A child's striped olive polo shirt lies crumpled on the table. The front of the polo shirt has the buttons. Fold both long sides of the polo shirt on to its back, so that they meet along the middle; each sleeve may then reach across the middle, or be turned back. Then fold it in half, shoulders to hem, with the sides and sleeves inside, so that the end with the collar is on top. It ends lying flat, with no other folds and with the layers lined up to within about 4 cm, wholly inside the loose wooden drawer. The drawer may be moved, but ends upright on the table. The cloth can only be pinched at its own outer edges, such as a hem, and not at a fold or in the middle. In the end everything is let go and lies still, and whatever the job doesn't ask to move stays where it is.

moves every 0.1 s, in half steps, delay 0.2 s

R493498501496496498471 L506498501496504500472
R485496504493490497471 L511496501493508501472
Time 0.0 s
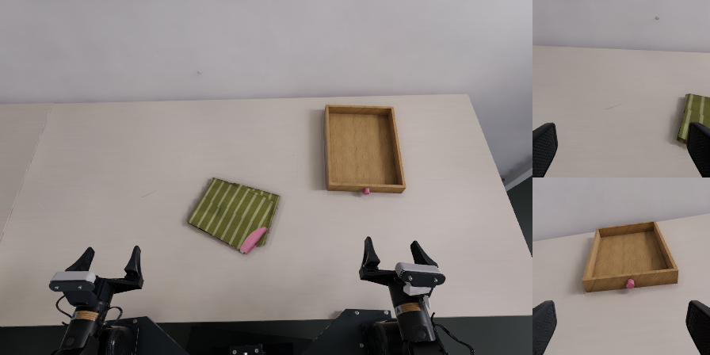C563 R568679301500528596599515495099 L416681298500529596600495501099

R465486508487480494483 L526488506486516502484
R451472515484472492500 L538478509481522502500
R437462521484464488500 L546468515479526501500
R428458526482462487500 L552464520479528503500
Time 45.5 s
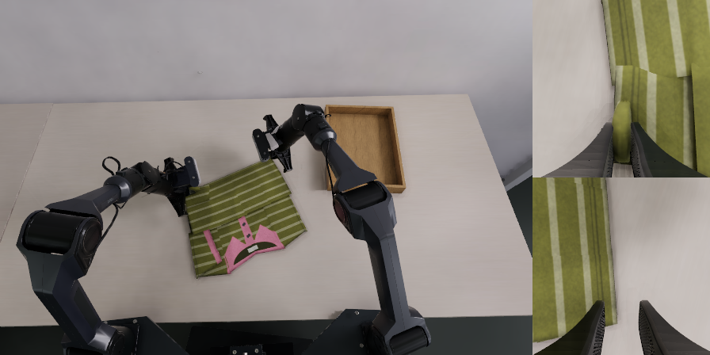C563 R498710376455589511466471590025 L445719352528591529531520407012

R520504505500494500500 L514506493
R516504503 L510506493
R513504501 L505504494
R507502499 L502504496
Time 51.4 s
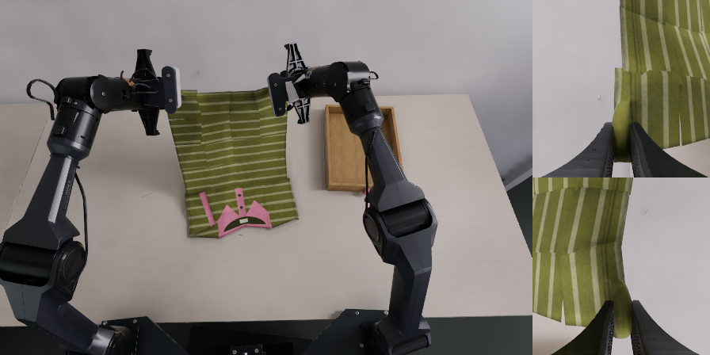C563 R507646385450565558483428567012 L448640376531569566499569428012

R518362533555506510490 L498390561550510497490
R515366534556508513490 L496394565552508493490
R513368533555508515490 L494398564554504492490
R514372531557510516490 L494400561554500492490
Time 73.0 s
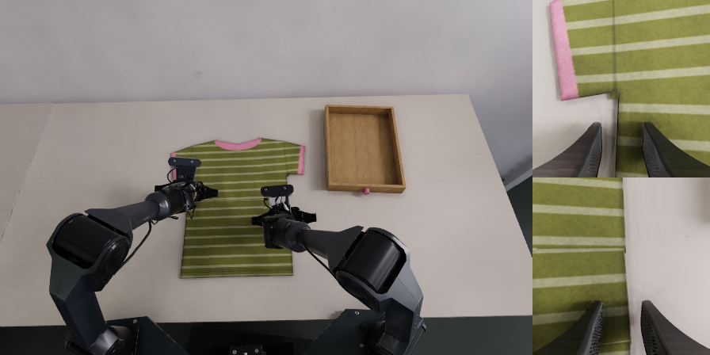C563 R514720333515586549599484499029 L443720354485586549599517500030

R500528487494498499484 L501518487495502497484
R500524487494498499488 L503516488496502498489
R502524486494498499488 L506516487496504498489
R502524486494498499488 L506516487495504497489
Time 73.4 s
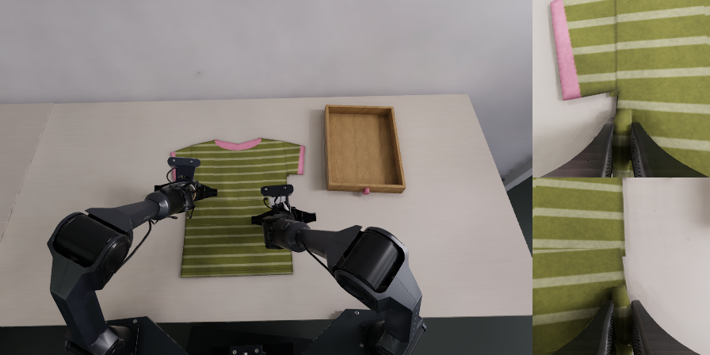C563 R514720334514585550599484498013 L443720354485585550599516501012

R502524486494498499490 L503516488
R504524486492498498490 L503516488
R506524487493500497490 L506516487
R507522486493500497490 L506516487
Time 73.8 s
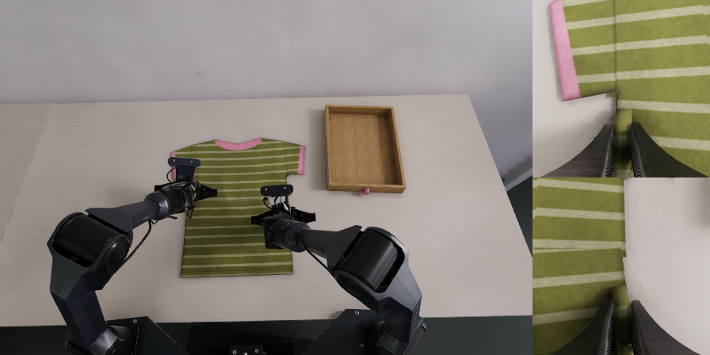C563 R514720334514585550599485498013 L443720354486585550599517500012

R507522486495500497490 L506516487
R504524486494500499490 L504516486
R504524486494500499490 L504516486
R504524486492498498490 L504516486
R506510487493498497490 L506516487
R508496488494498495490 L506516487
R502468490494500493490 L504516486
R498440490496500489490 L503516488
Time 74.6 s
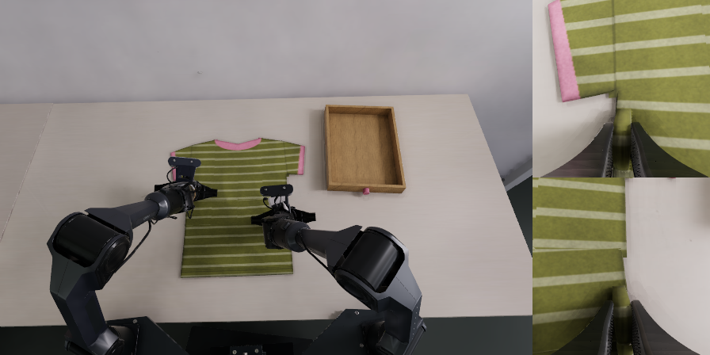C563 R514720334514586550599485499012 L443720354486585550599517499012

R495440496500500491490 L504516486
R481428498502500492490 L504516486
R468424498502500492490 L506516487
R467430495501500494490 L504516486
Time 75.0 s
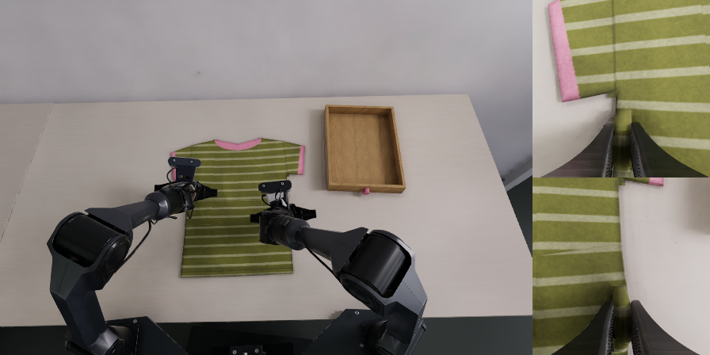C563 R514714333518586548598480499012 L443720354486585550599517499012

R454434494501500494490 L504516486
R442440493 L504516486
R450452494500500496490 L506516487
R440472492501498498490 L504516486
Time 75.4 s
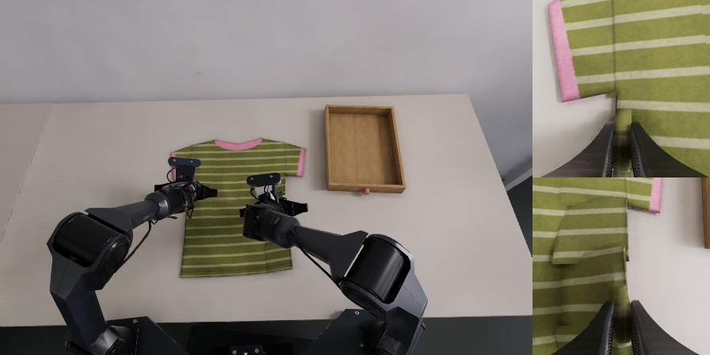C563 R508704333522585549597476498012 L443720354486585550599517499012

R429484491503496499490 L504516486
R442490493 L504516486
R437502493501498503490 L504516486
R433512493500498504490 L504516486
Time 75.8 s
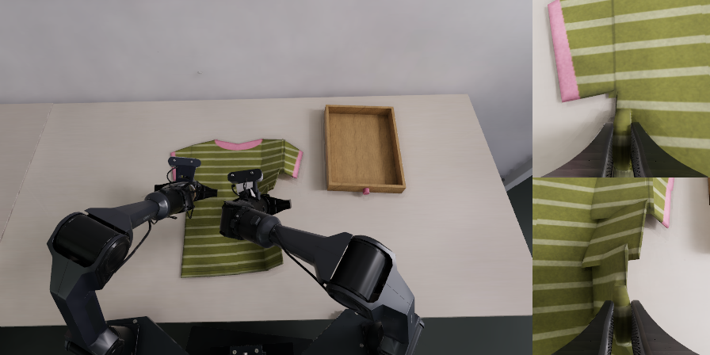C563 R497700333522584550597475499012 L443720354486585550599517499012

R432524495 L504516486
R437530493500500504490 L504516486
R454524494 L504516486
R468518494 L504516486
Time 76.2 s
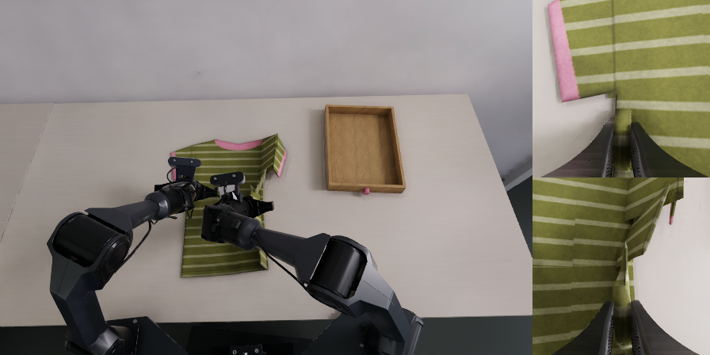C563 R487703333520584551597476500012 L443720354486585550599517499012

R480508495501500503514 L504516486
R489502495501502503515 L504516486
R492500494501502503512 L504516486
R491498496 L504516486
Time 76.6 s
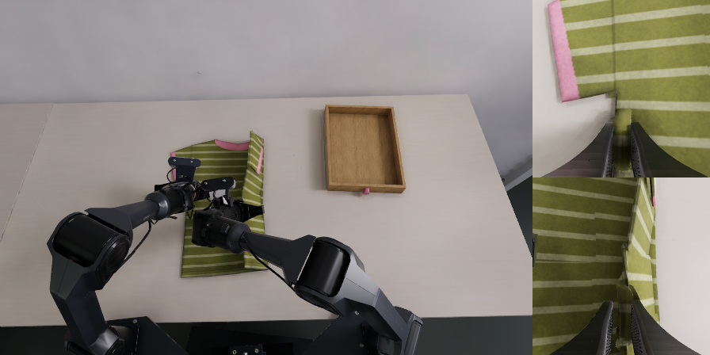C563 R482707332520584551597477500019 L443720354486585550599517499012

R504498491503498508500 L504516486
R518498484507496512500 L504516486
R541500473514494522500 L504516486
R555496468519494531500 L504516486
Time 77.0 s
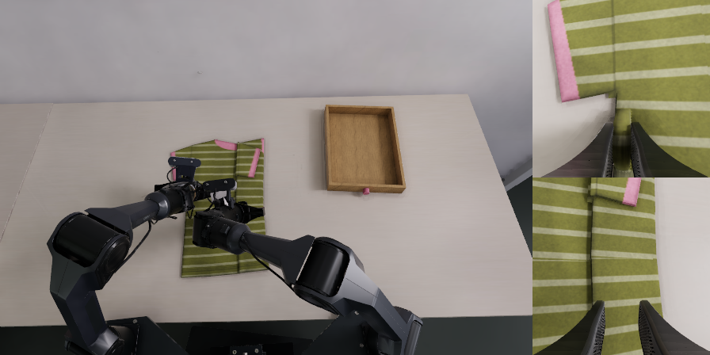C563 R484708332520584551597478499025 L443720354486585550599517499012

R538494476516494527500 L504516486
R525506481512494521500 L504516486
R517518482509494518500 L504516486
R509540486507496512500 L503502488496500500490
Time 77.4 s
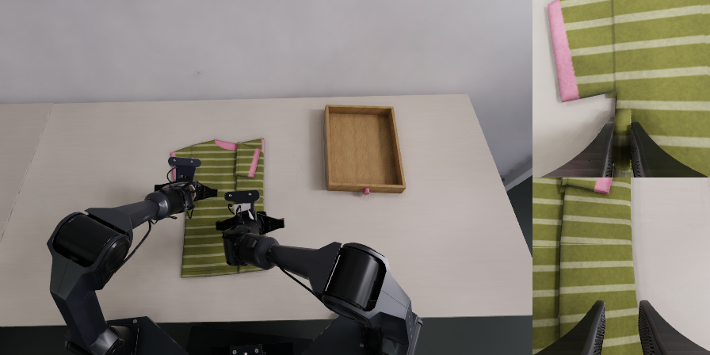C563 R493709328509581557599489499025 L443720354486585550599517499012

R497554492505496509500 L502488490496500503490
R488550497504496506500 L506460492496500509490
R489546495 L511432494498500514490
R491528496 L512434497499500511490
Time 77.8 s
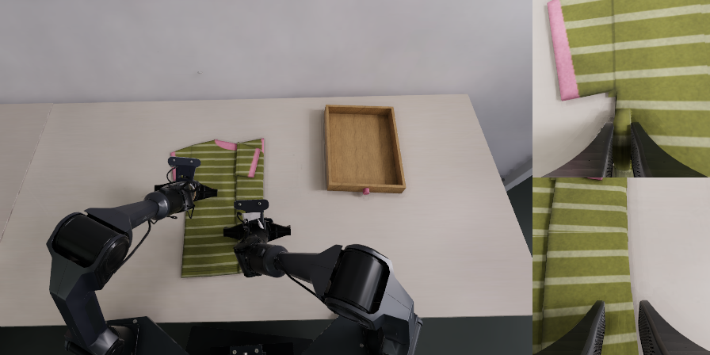C563 R495716326504579561600495500025 L443720354486586549599517499012

R494512495 L527428499501500512490
R496510494 L536426499500500513490
R497510492 L538432498500500513490
R499510493 L553436496500500513490
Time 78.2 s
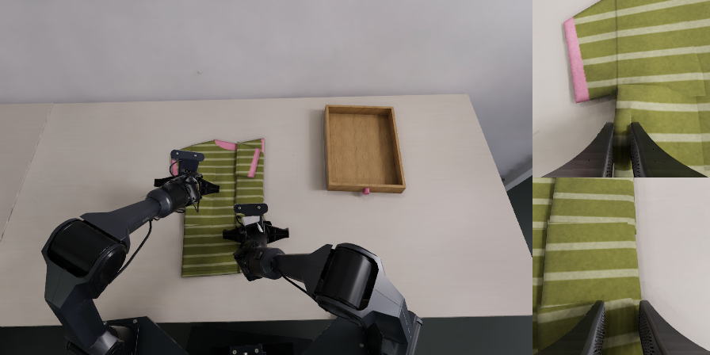C563 R494719326503578562600497500025 L445711354479585548597525499012

R497510492 L563442497500498515490
R499508493 L555456495499498513490
R501508494 L565474493497500512490
R503508495 L572488492497500512490
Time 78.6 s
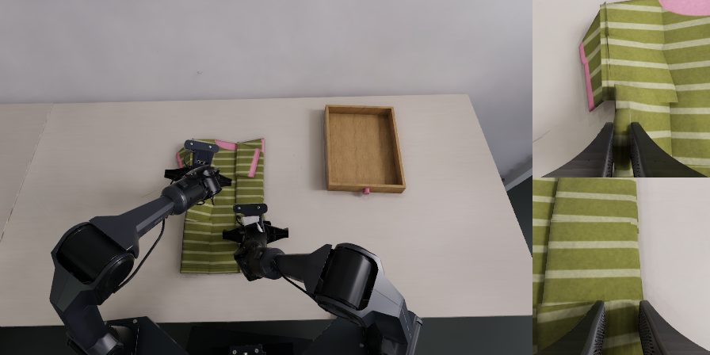C563 R493719326502578562600497501025 L453701355472582549595532500012

R503508495 L559494492498500510490
R504506497 L563506492497500505490
R504506497 L565516493498500504490
R504506497 L566524496
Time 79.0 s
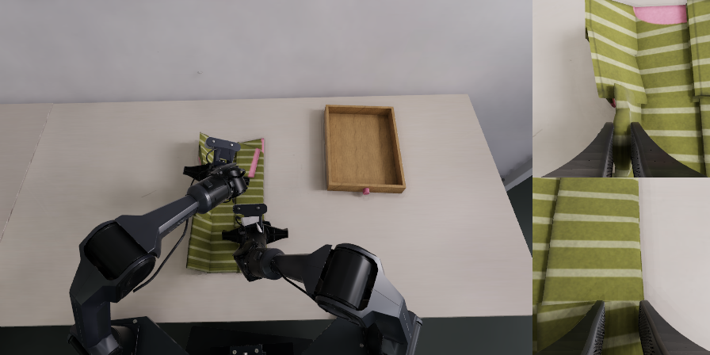C563 R493719326502578562600497501025 L463700355467581549592538499012

R504506497 L567528494501502503490
R504506497 L549524494
R504504497 L534516494
R504504497 L522504495501500498516
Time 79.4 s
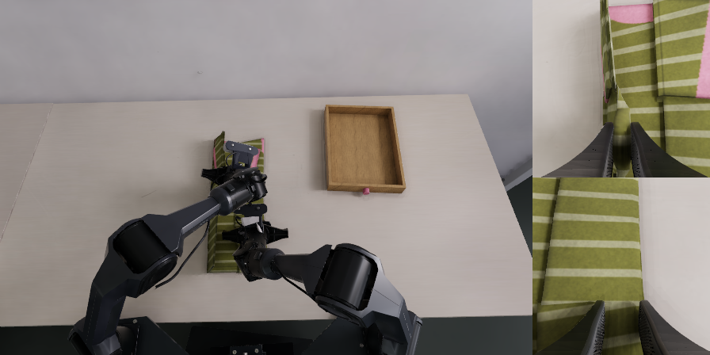C563 R493719326502578562600497501025 L473705355465580549591540498012

R504504497 L519496498502500496516
R504506497 L521492499502500496512
R504506497 L521494497
R504506497 L522496495502500496500
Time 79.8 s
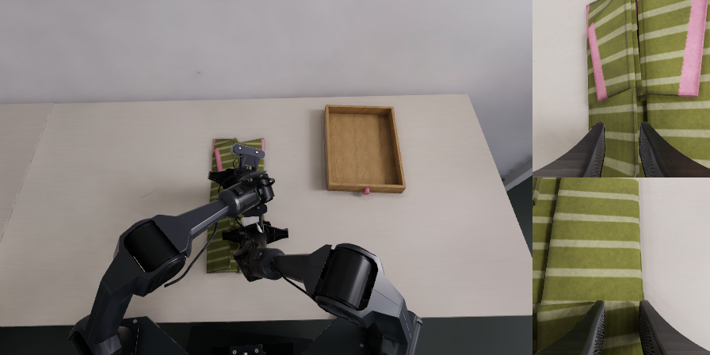C563 R493719326502578562600497501025 L476707355466580549591540498026

R504504497 L520498494
R510494498 L512490493499504497500
R517482497496502498500 L503482493497510496500
R541466497493502497500 L494468495493522497500
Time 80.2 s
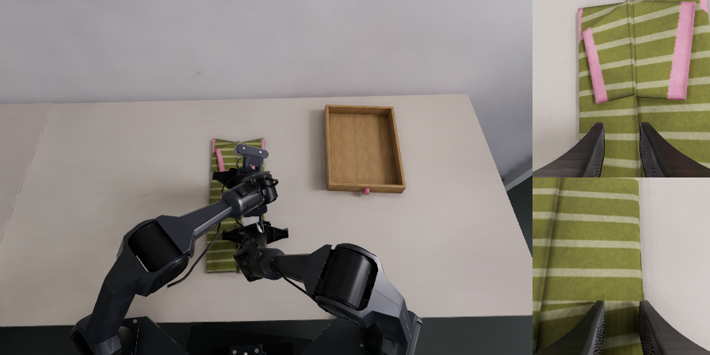C563 R493719326502578562600497501025 L479707355467580550592540498026

R560452499490502498500 L488456497488532497500
R555452506493504501500 L489460499491528496500
R559448515495506502500 L489468506491528496500
R563446516491506505500 L489476508491530496500
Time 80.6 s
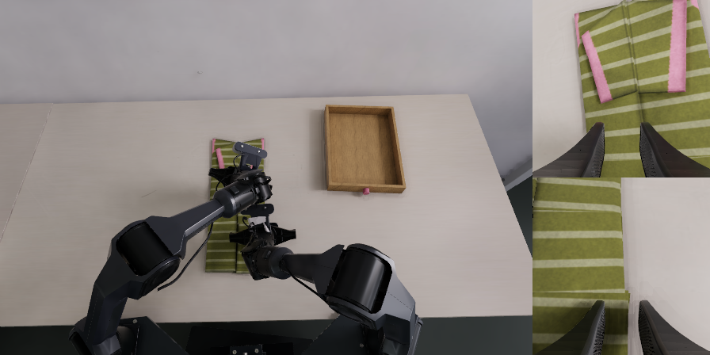C563 R500718324504582557600493502025 L477703354472582550591539486026

R566448515491506505500 L490480511491530496500
R569450528489506504515 L491486520491534496500
R568452538487506505515 L492492527491538496500
R557454540489506504508 L494496526493534497500
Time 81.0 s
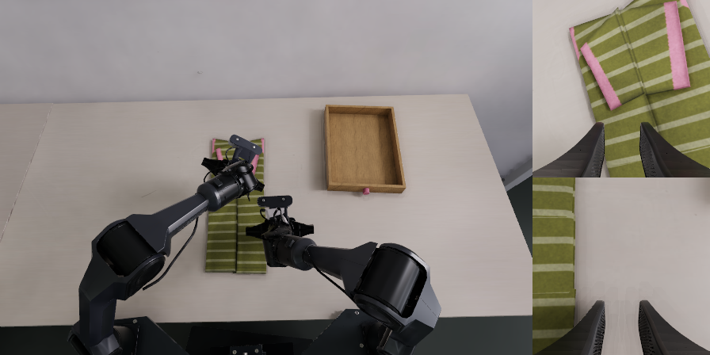C563 R511714324506586550600493500028 L475701356480585549588537471026

R548456553490504507500 L496496527495534496500
R538454569492504507500 L498496528495534496500
R535452576494504508500 L499496526496532494500
R537454581492504507500 L498496528496534494500
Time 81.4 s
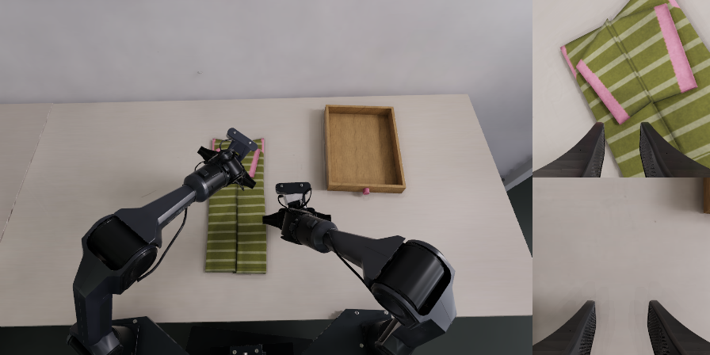C563 R521712329507591541600493498039 L473701361489587548581535454026

R541460581490504507500 L499496530498536495500
R541464577490504507500 L501496531498534495500
R543462578490502507500 L500496533498534495500
R543462578489502508500 L502498534501536494500
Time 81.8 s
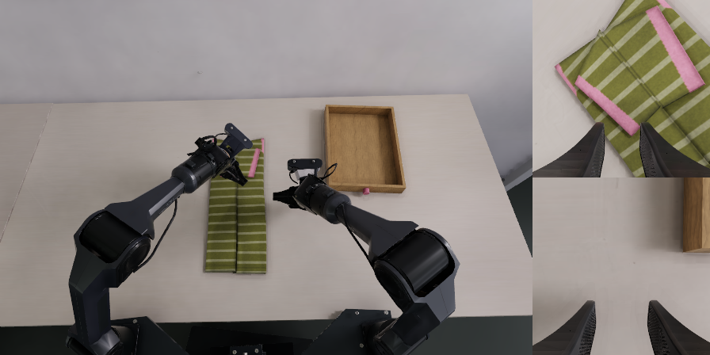C563 R527708341504594535600497496039 L471702365499589545572532439026

R542460575489500508500 L502496534501534494500
R542460575490500511500 L502496534503536495500
R544458576490500511500 L501494536503536493500
R541460572492500512500 L502494534503534493500
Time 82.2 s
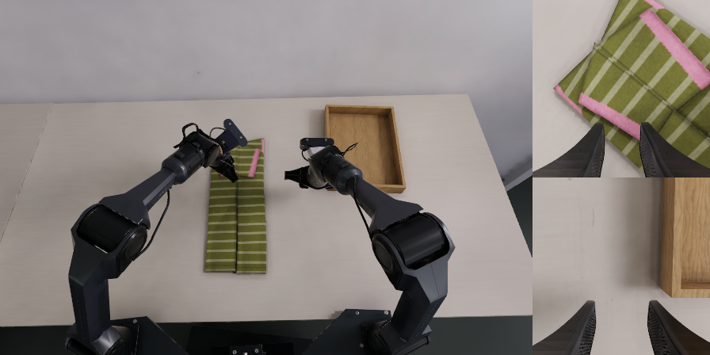C563 R534707352501596526600500495039 L469704370508590543560530426026

R543458573491498514500 L500494538503536493500
R544458576491498514500 L500494538506538492500
R538458564494498513500 L499494530503532493500
R532458550497498512500 L497496530503536493500
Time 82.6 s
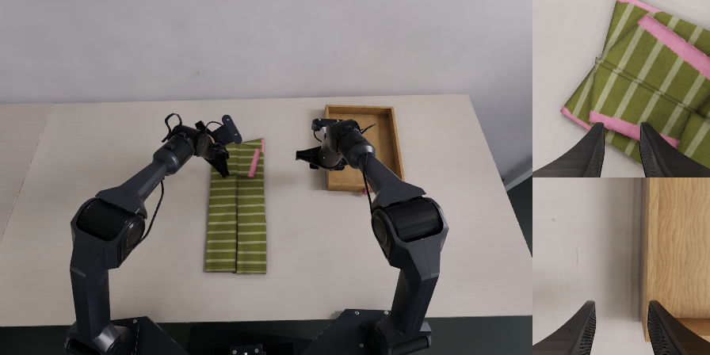C563 R540706364495598519600506494039 L468705376518590540546529416026

R525460541498498510500 L497496534504540491500
R516462527499498506500 L496496538507548490500
R510464516 L495496540508550488500
R506466507 L496496538510548489500
